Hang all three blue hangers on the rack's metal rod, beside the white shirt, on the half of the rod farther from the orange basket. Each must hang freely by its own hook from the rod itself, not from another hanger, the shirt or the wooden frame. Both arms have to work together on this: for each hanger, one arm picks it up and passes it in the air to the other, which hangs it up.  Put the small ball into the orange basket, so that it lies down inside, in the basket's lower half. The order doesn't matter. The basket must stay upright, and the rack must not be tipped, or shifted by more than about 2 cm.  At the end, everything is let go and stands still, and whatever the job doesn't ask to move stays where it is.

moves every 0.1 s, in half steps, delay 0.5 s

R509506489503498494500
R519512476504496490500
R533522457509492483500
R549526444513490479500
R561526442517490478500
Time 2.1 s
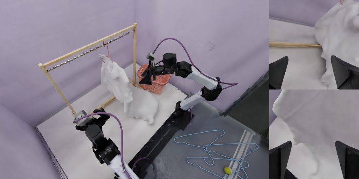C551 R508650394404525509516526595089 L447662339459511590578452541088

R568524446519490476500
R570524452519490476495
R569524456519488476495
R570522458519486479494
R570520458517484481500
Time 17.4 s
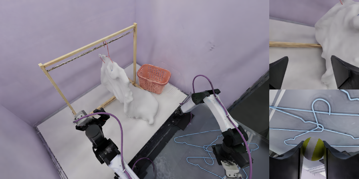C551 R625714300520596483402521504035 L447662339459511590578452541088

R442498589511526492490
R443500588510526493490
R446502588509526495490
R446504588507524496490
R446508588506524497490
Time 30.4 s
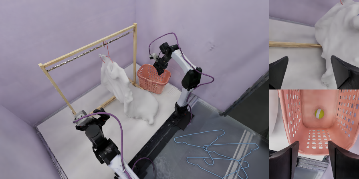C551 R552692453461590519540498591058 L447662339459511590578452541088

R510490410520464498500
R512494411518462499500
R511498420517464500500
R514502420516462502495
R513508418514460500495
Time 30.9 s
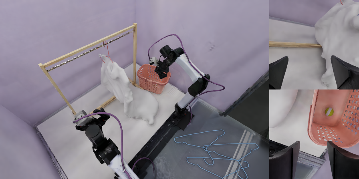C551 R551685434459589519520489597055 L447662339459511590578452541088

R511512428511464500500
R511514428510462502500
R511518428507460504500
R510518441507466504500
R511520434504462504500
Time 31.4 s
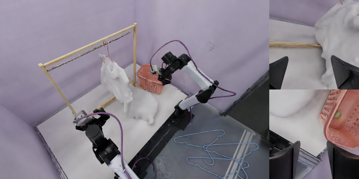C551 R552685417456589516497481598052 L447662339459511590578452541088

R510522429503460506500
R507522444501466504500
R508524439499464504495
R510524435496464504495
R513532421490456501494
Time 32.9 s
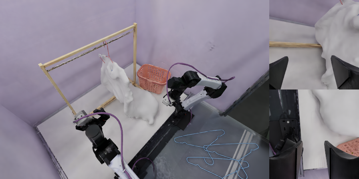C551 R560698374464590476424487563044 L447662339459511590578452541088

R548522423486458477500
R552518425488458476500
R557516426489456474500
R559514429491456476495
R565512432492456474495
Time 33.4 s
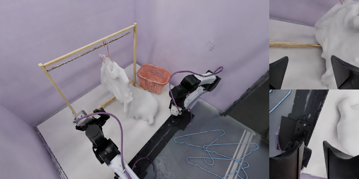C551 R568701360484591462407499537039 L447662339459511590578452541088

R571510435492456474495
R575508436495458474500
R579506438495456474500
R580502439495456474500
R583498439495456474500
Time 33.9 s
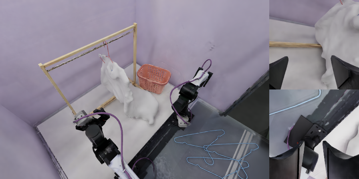C551 R579705348512592464401515508036 L447662339459511590578452541088

R585494438493456476500
R589490440492454477500
R592490440492454477500
R594492442491454479500
R597494445491454479500
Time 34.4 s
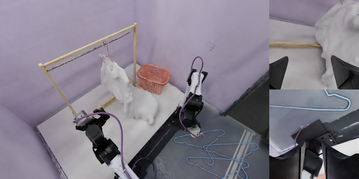C551 R593709340535591478407531480033 L447662339459511590578452541088

R573490458489466480500
R574490459488466481500
R577490459486464480500
R570490463486466483500
R581494463486462480500
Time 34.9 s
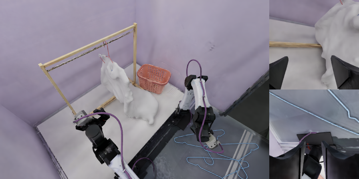C551 R609711332548588496421541456033 L447662339459511590578452541088

R581496461485460478500
R574492465483464480500
R584496463482462478500
R586498465482460478500
R578494466482464478500
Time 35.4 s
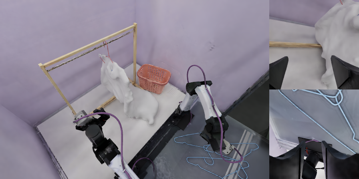C551 R622713326552585508434546440033 L447662339459511590578452541088

R587498466482462478500
R590500466481460477500
R581496469481464477500
R590498469479462476500
R590500469479462476500
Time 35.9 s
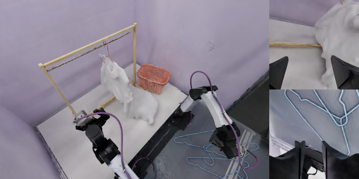C551 R634716322553583518451547427033 L447662339459511590578452541088

R583494470479464476500
R590498472478462474500
R592500472478460474500
R583496473478466474500
R590498472476462473500
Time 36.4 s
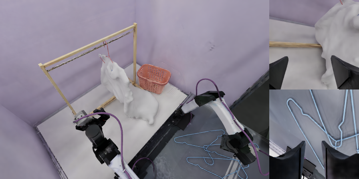C551 R646720318552582524468545416033 L447662339459511590578452541088

R592500475476462473500
R584494475478466474500
R592498478476464473500
R594500479475462471500
R585494479476466473500
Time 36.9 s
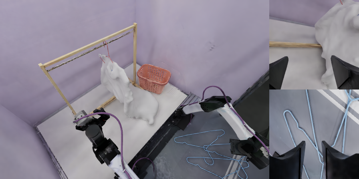C551 R661724313551581528491538408033 L447662339459511590578452541088

R589498481475464471500
R585496482476466473500
R582494482476466473500
R564490486482474476500
R555490488483478477500
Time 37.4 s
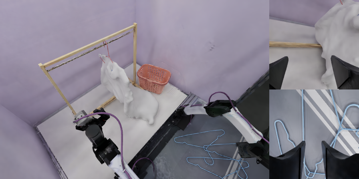C551 R675728310551581530512528405033 L447662339459511590578452541088

R548490490486480477500
R551490487486482477500
R551490490486482477500
R547490494488484479500
R544486494489484480500
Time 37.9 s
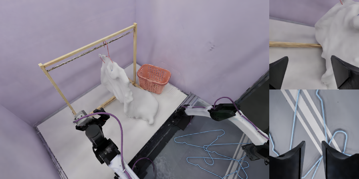C551 R686733307551580530529517406033 L447662339459511590578452541088

R543484492489486480500
R541486494490486481500
R540486495490486481500
R534482495492488483500
R531478495492490483500
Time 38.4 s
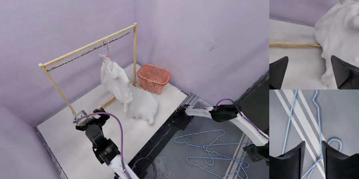C551 R691735306552580530536511407033 L447662339459511590578452541088

R527476493495492483500
R524474493495492483500
R524474496495492483500
R523476498496494484500
R520476498497494486500
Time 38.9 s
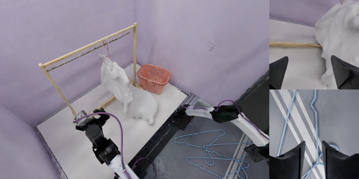C551 R694737306552580530540508409033 L447662339459511590578452541088

R516478499497496489500
R510482499497498491500
R506490500
R499492501
R497494503
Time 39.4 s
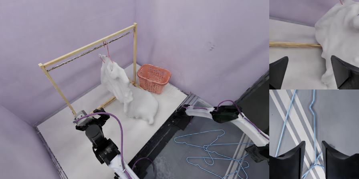C551 R695737306554579530542506409033 L447662339459511590578452541088

R494496503
R494496503
R496496504
R494496503
R494496503
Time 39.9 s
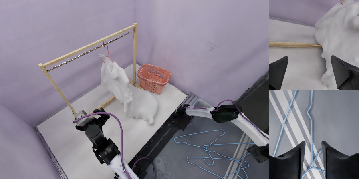C551 R698735305558576530543503410033 L447662339459511590578452541088

R497494503
R497494500
R499496499
hold
hold
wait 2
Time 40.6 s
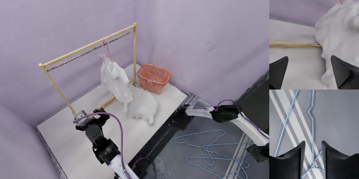C551 R697735305557576530543503410033 L447662339459511590578452541088

hold
R501524501500500503492
R504544504500500503492
R504564504500500503494
R507572504
R509562497
R509554492
R507548490
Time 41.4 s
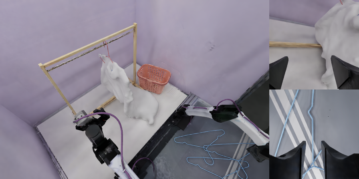C551 R697735306558576530543503410028 L447662339459511590578452541088

R504550493
R500554497
R499556499
R497554500503502506490
R497554500503502506490
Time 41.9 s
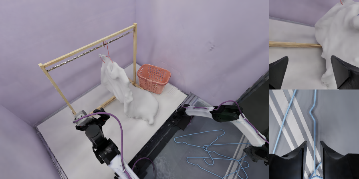C551 R697743307558576530544502410026 L447662339459511590578452541088

R496552501504502507487
R496548501504500507493
R496544501504500507486
R496546501504500507491
R496544501504500507500
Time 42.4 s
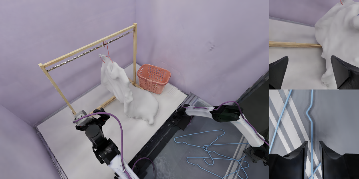C551 R698745306559575528544499410020 L447662339459511590578452541088

R496544501504500507500
R496520501504500507500
R494496503504500507500
R494468503504500507498
R494438503504500507498
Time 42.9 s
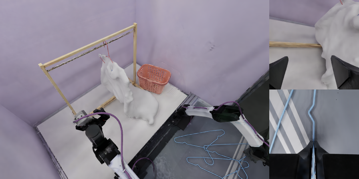C551 R698746306559575528544499410003 L447662339459511590578452541088

R496406501
R496384501
R493414507
R488450511504500507498
R484486515505500509498
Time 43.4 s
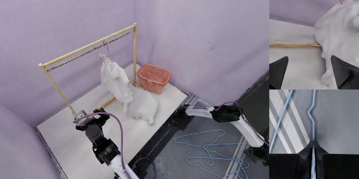C551 R698744306559576529543501410003 L447662339459511590578452541088

R487494512504500507498
R493492507
R496492504
R497490503
R499490501
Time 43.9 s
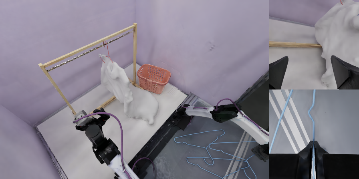C551 R699730305559575529543500410003 L447662339459511590578452541088

R500488497
R501488496
R503490494
R501492496
R503494497
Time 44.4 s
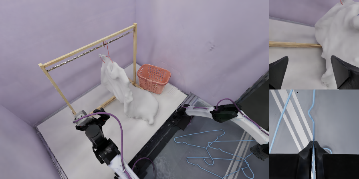C551 R698731307557577530544503410003 L447662339459511590578452541088

R501494499
R501496499
hold
R501496499
hold
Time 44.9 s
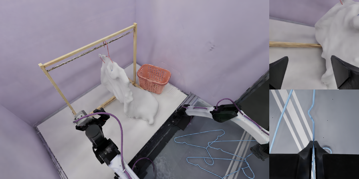C551 R698730306557577530543503410003 L447662339459511590578452541088

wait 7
R482482495501504496498 L507500496496502501493
R461466491504508493498 L516500490491502503493
R438448490504514490498 L529500481486504505488
R422438491506516486498 L540498475480506508492
R439456495506514489498 L534492478484506510495
R446462496506512486498 L534494472483506511493
R449470502507512485498 L533504471479506509493
R436476506510512485498 L542504465476508509488
R426464501507516482498 L545506466473510509492
R424452493502518479498 L546506461472512508488
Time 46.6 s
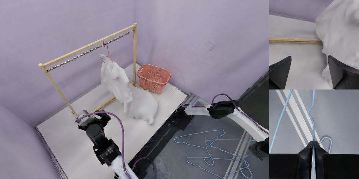C551 R690722304561575525538500407003 L450663338461516591579455542075

R427452496499518479498 L545508460472512508493
R431456500499516479498 L546510458470512506488
R431462500499516479498 L548512457472514505492
R429468499498518480498 L549512459470514504490
R427472496496518482498 L549512459472514502500
